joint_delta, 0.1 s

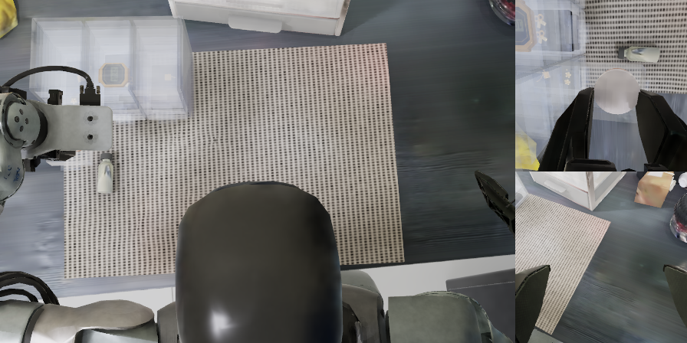R joints 10 -38 -69 -49 16 75 85, 174 -273 242, 74 35 -58, 40 -91 -4, 82. L joints -36 82 -28 -11 -4 19 -73, 255 231 124, 11 -21 -97, -99 6 -12, 29. Camera 30 13 1043, 18 -1 -98, -6 -100 0

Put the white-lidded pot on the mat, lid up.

L499499502441496564504491
